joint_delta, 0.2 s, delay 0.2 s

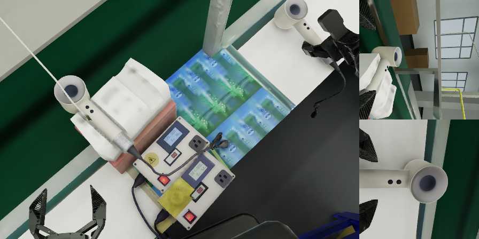R joints -64 -58 107 -50 -76 2 7, 561 -586 68, 66 -9 -75, 24 -92 32, 66. L joints 35 89 -28 -133 35 -38 47, 371 220 311, 95 -31 -9, -31 -95 -2, 95. Camera 174 41 1142, 26 -11 -96, -39 -92 0

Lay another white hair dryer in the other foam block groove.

R548592488660480468558497 L500500500500500500500499
